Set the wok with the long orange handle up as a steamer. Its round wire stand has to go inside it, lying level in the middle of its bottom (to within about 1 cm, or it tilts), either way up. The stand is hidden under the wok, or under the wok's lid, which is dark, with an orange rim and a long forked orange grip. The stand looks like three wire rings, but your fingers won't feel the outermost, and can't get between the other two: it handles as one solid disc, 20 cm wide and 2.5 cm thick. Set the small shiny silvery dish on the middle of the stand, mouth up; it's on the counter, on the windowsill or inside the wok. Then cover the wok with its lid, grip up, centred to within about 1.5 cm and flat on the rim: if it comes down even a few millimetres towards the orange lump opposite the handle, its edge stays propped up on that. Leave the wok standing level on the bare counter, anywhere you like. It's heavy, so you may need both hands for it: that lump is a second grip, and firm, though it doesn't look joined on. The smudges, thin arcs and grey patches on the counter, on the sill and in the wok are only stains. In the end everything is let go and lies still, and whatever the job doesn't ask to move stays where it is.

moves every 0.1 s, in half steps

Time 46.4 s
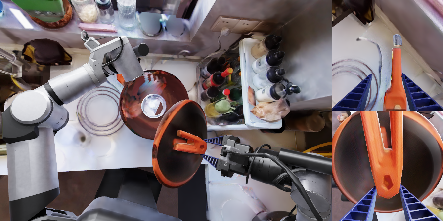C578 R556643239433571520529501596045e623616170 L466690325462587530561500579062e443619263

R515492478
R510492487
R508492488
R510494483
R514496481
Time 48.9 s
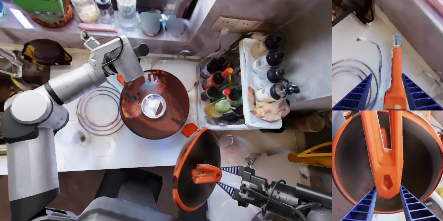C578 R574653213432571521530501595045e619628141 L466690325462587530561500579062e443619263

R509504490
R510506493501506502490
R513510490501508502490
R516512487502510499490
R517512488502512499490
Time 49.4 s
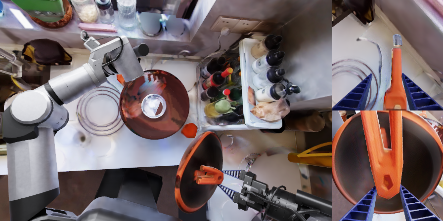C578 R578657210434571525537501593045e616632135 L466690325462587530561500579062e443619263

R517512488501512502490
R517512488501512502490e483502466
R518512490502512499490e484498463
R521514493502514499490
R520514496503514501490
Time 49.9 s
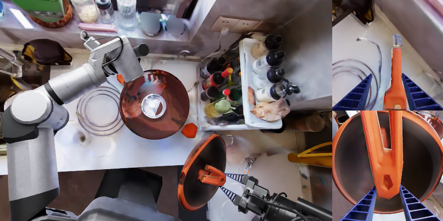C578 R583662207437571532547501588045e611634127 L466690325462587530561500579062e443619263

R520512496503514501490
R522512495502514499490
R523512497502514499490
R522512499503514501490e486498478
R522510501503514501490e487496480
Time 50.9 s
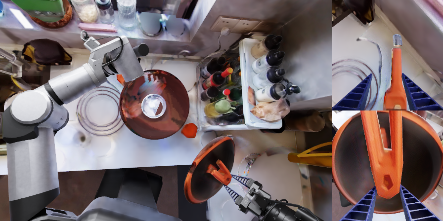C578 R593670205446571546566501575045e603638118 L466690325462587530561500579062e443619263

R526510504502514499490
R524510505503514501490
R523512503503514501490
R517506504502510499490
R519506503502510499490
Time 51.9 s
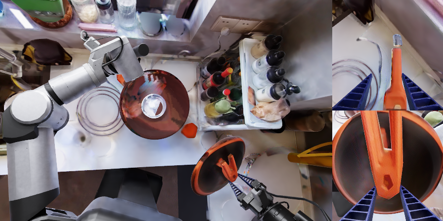C578 R605678205458571556581501559045e598642115 L466690325462587530561500579062e443619263

R517506504502510499490
R521510504503512501490
R526512504503514501490
R525512502502514499490
R525510502502514499490e489520505
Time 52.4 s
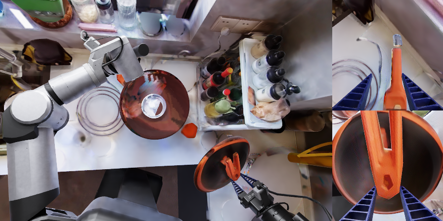C578 R610682205465571561587500550045e595644114 L466690325462587530561500579062e443619263

R517506504503510501490e492520508
R518504507503510501490
R523508508502512499490
R526512504502514499490
R523510503503514501490
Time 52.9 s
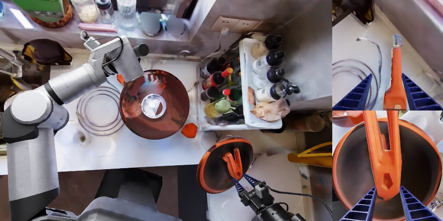C578 R616686205471571564591501541045e592647114 L466690325462587530561500579062e443619263

R525512502502514499490
R519508503500510500490e492516508
R517508504500510500490e493516509
R523506508504512498490
R527508506504514498490
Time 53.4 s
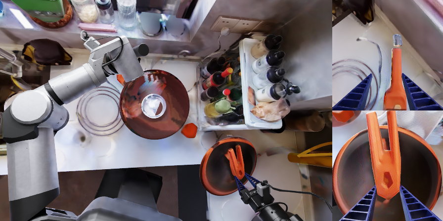C578 R621690205478571567595500531045e590650115 L466690325462587530561500579062e443619263

R526510504503512501490
R526512504503512501490
R518506506502510499490
R518506506502510499490
R522508506502512499490
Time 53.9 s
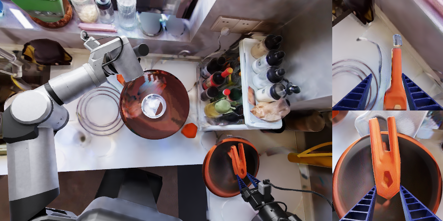C578 R626694204485571569598501521044e588652115 L466690325462587530561500579062e443619263

R526510504502514499490
R525510507502514499490
R527510506502514499490
R516504506504508500490
R513504505504506500490
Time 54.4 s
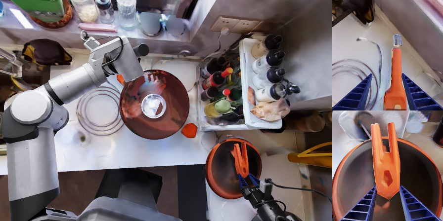C578 R631698204492571570599501511044e586654115 L466690325462587530561500579062e443619263

R516508506502508499490
R520510507502510499490
R516508506502508499490
R516506506502508499490
R511500506
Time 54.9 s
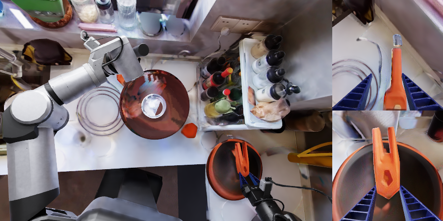C578 R635701204497571570600501504044e585655116 L466690325462587530561500579062e443619263

R507502506
R505506507
R505506507
R505504507e503496497
R505504507e502494495
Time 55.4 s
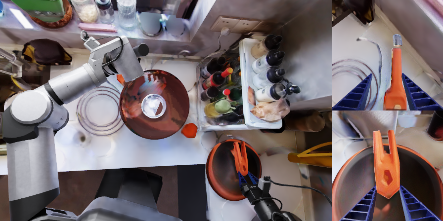C578 R635704204497571570600501503044e585656116 L466690325462587530561500579062e443619263

R503504503
R503502503
R504500505
R504500505
R504502505502502499490
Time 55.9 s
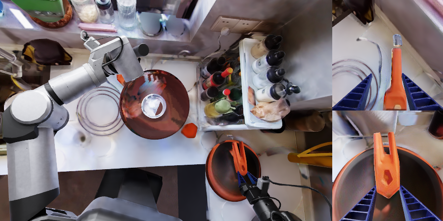C578 R635706204497571570600501503044e585656116 L466690325462587530561500579062e443619263

R504502505
R502504504
R501506502
R501506502e504492494
R500508500e504490494
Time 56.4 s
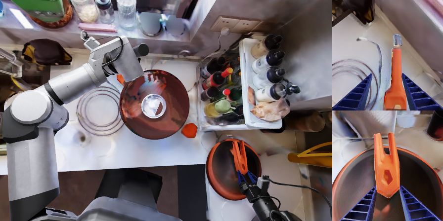C578 R636706205498570572600500503044e585656116 L466690325462587530561500579062e443619263

R498512496
R499514494
R499518494
R497518493
R496516491
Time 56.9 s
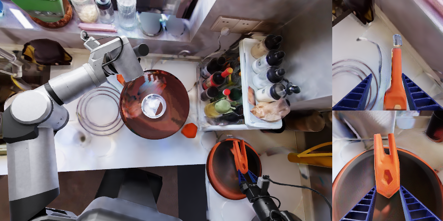C578 R637706206499569572600499503044e585655116 L466690325462587530561500579062e443619263

R494516492
R494516492
R494516492
R494516492
R494516492
R494516492
R494516492
R494516492496500502530
R494516492496500502530
R495510493497500503525
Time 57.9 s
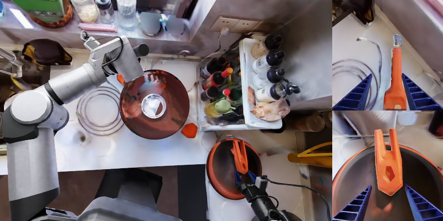C578 R636708205498570571600500503070e585656116 L466690325462587530561500579062e443619263

R501500497500500500506
hold
hold
hold
R502482484
R501466467
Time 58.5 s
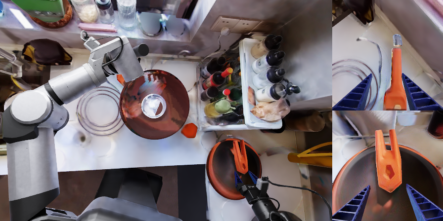C578 R636706203498570571600500503072e584655115 L466690325462587530561500579062e443619263

R493448464
R485434470
R478444499
R473460523
R480480519
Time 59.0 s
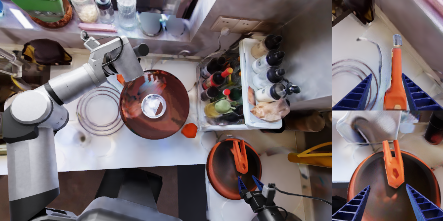C578 R631693201498570572600500502072e583650110 L466690325462587530561500579062e443619263

R493496505
hold
hold
L513500486498506496500
L528500473497514493500
L542502460493524490500
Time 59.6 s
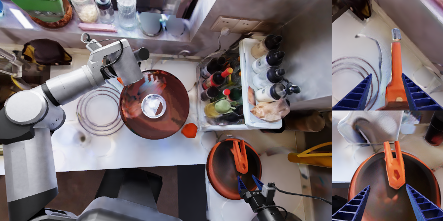C578 R631693202498570571600500503072e583650110 L470689321467589531567499574062e441619263

L551502452493528488500
L536502467494518492500
L536502467494518492500e486486497
L545502457493526488500e481484497
L534500468494520492500
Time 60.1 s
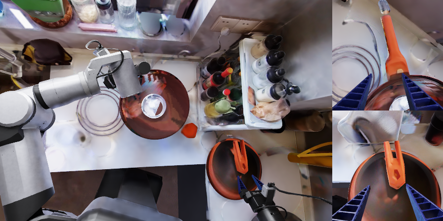C578 R631693202498570571600500503072e583650110 L480690311482593530580496560062e435617262

L535502465492520492500
L547502456489526489500
L536502467492518492500
L534506468492518492500
L546510454489528489500
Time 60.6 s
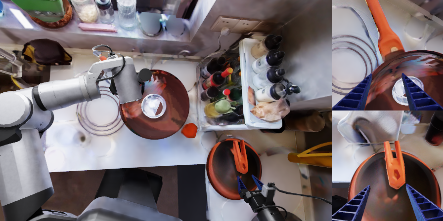C578 R631693202498570571600500503072e583650110 L490691302494597525590494543062e434618262

L532508467492518492500
L530516470491518495500
L544528460486528493500
L545540457483530492500
L535544465485526491500
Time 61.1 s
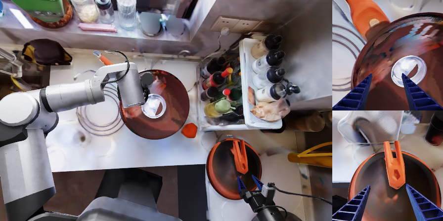C578 R631693202498570571600500503073e583650110 L500697293506599514597491521062e436621262

L523532477491516495500
L516528482492512497500
L516530482492514497500
L512530482490512498500
L511524485493512499500
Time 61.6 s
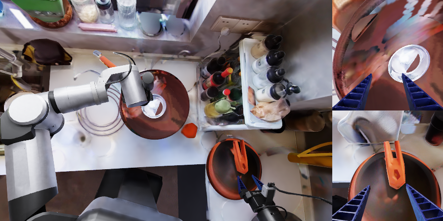C578 R631693202498570571600500503073e583650110 L505704288510599506599489509062e439626261

L508516492496506500500
L508514492496504500500
L506514493497506499500
L505514491497506499500
L505514491496504500500
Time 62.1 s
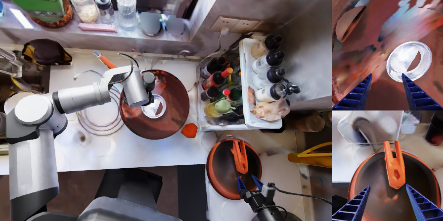C578 R631693202498570571600500503073e583650110 L506707287511599503599488504062e440627261

L507514491496504500500
L505514491497506499500
L504510494
L501506497
L501504497
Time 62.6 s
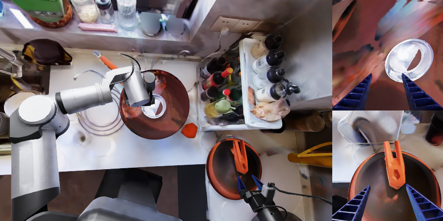C578 R631693202498570571600500503073e583650110 L507709286512599501599488501062e441629261

hold
L501502497
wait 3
L501518497498500501470
L501532497498500501470
L499526498500500500482
L501520502
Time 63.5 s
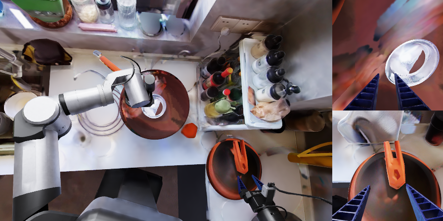C578 R631693202498570571600500503073e583650110 L508714285512599501599488501032e442631261

L503520501
L500520500
L500510500
L501508502
L503510501
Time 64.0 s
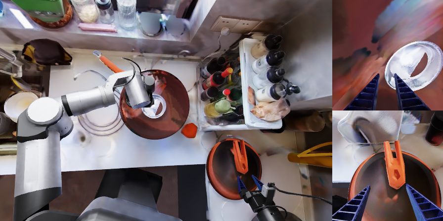C578 R631693202498570571600500503073e583650110 L508717285512599501599488501032e443633260

L500512500
L501512502
L501514502
L500508500
hold
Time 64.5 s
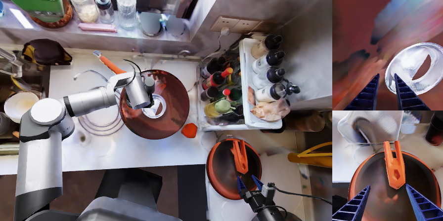C578 R631693202498570571600500503073e583650110 L508720285512599500599488501032e444634260

hold
hold
L501500502501500502468
L501500502500500500468
L501498502500500500483
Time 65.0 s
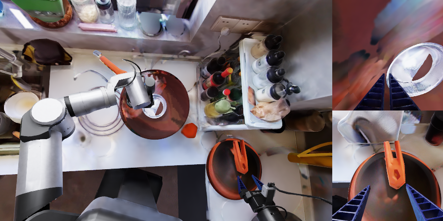C578 R631693202498570571600500503073e583650110 L508720285512599501599488501011e444634260

L500498500500498500490
L500500500500500500490
L501500502500500500490
L491476499499502498490
L482450499
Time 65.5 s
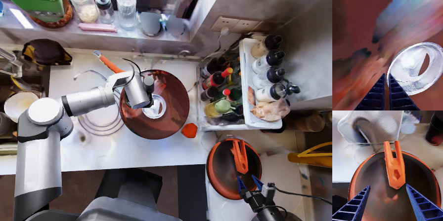C578 R631693202498570571600500503073e583650110 L507717285512599500599488501008e441632260

L461428499501508491491
L445416498500512485493
L434414498500512485495
L437412494500512485495
L435412495500512485495
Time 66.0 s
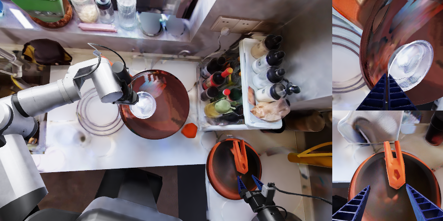C578 R631693202498570571600500503073e583650110 L491696284524597497597476491006e421621256

L436412497499512483495
L435412500497512484495
L433412500498512486495e444466461
L431414501497512484495e448468459
L430416499497512482495
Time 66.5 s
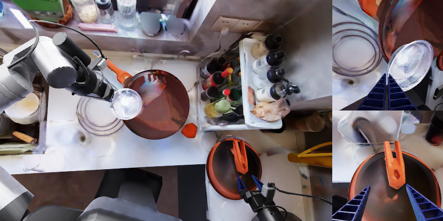C578 R631693202498570571600500503073e583650110 L474673283538592490590461479006e405610246

L428458498498504490495
L429498496
L438514492499500498495
L455532496
L462552497
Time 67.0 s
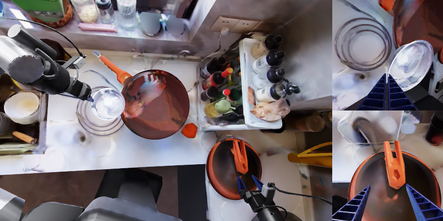C578 R631693202498570571600500503073e583650110 L458675282541591490588458477006e397605238

L462560492
L475538493
L476540495
L472552497e492522492
L465564493
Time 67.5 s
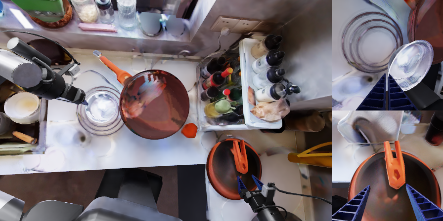C578 R631693202498570571600500503073e583650110 L450688281541591489588458478006e395608235

L481538497
L490540498
L496548500
L494550496
L497538499
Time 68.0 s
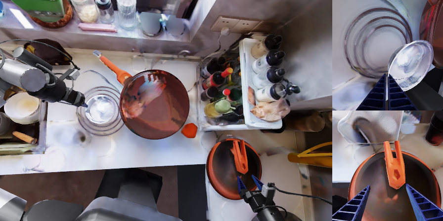C578 R631693202498570571600500503073e583650110 L448700280541591490588458478006e395613235

L499524498
L499520498
L500520500
L501520497
L502516499
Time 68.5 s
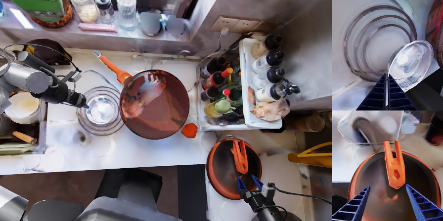C578 R631693202498570571600500503073e583650110 L448705280541591489588458478006e395617236

L500514500
L500514500
L500514500
L502512499
L502506499
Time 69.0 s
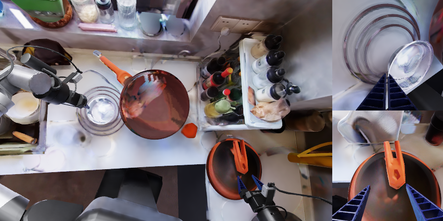C578 R631693202498570571600500503073e583650110 L447708280541591489588458478006e396619236

hold
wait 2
L503518501502498499495
L504530500503498497495
L502528495503498497495
L499520498
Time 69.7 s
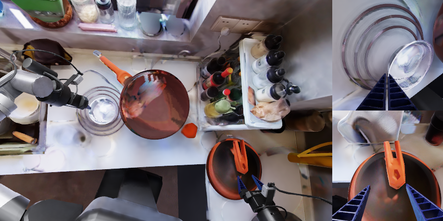C578 R631693202498570571600500503073e583650110 L448713280542590492588457479006e395621235

L499518498
L498518501
L498510501
L498508501
L498512501
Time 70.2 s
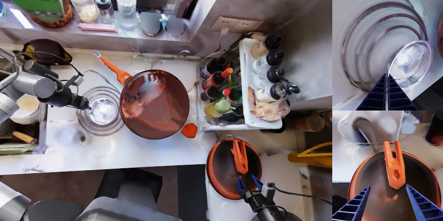C578 R631693202498570571600500503073e583650110 L448716280543590492587457479006e396623235

L498512501
L497516499
L494520496
L493518494
L492518492
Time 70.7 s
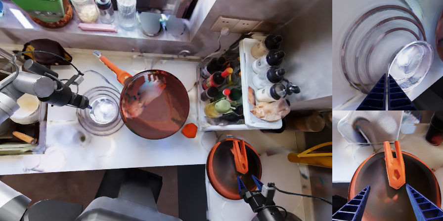C578 R631693202498570571600500503073e583650110 L448716281544590493587456478006e396623236

L500500500500500500495
L500500500
L501492497
L502492499
L501494502
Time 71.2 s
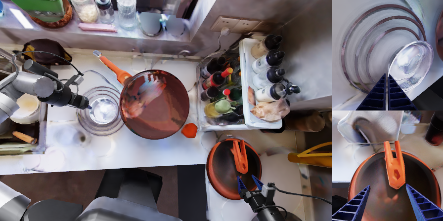C578 R631693202498570571600500503073e583650110 L448716281543590493587456478006e396623235

hold
L503496501
L503496501
L501496502
L501498502
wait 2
L496500502
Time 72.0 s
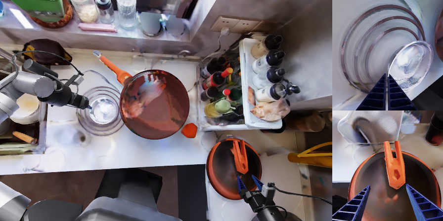C578 R631693202498570571600500503073e583650110 L448715281544590493587456478006e396623235

L492500501
L487500501
L487502499
L491504499
L495506498
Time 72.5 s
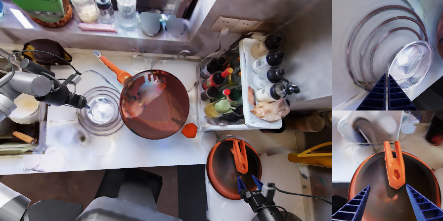C578 R631693202498570571600500503073e583650110 L446715282544590493587456478006e396623235

L499506498
L501506497
L502506499
L499506498
L499504498
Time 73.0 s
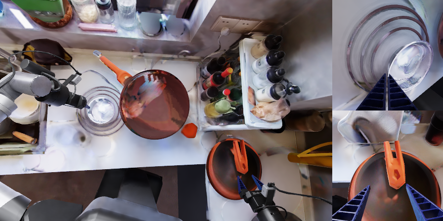C578 R631693202498570571600500503073e583650110 L446716282544590493587456478006e396623235

hold
L501504497
L501504497
L500500500
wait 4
L502500499500500500519
L502500499500500500519
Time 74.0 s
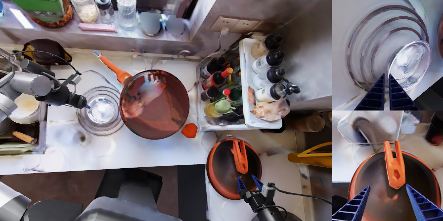C578 R631693202498570571600500503073e583650110 L446716282544590493587456478016e396623235

L500500500500500500513
hold
hold
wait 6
L492478506501498502500
L481454510499496503500
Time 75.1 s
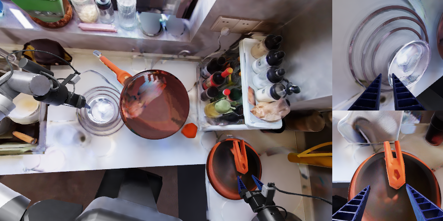C578 R631693202498570571600500503073e583650110 L444713282543590493588456479023e396622236

L500462535497486512500
L522484556496476521500
L539494560493474520500
L532498554493476518500
L523498538497486512500
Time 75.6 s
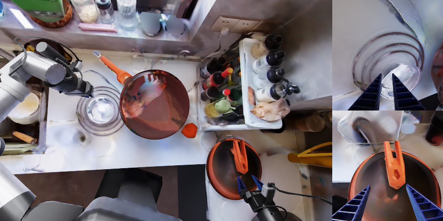C578 R631693202498570571600500503073e583650110 L449710294529596495596471500023e404623245

L517500530496488511500
L516504528494486511500
L516504528495488509500
L511504521496490506500
L506502513498492505500
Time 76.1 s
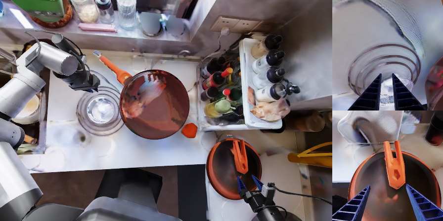C578 R631693202498570571600500503073e583650110 L453711300522597494597479511023e413626251

L505502511498494505500
L507504510497494503500
L507504512497494503500
L505504511498494505500
L507502512497494503500
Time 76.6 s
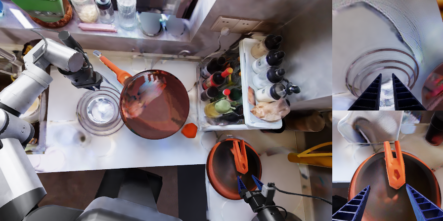C578 R631693202498570571600500503073e583650110 L454712303518598492597483517023e418627254

L506502508497496503500
L501502506
L500500500
hold
hold
